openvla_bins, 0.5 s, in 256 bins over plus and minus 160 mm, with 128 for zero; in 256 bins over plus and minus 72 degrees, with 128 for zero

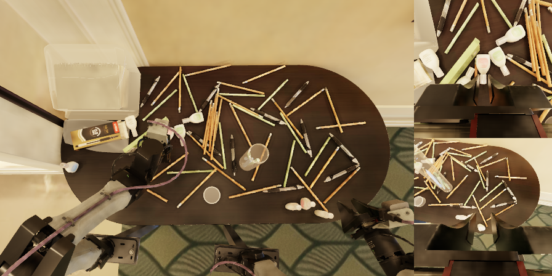R 385 179 629, -18 -75 64, 98 -18 6, 37. L -148 15 812, 18 -60 78, 97 21 -6, 22. Camera 822, 0 -24 -97

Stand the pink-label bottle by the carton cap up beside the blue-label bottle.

128 128 128 128 128 128 109 128 128 128 128 128 128 63
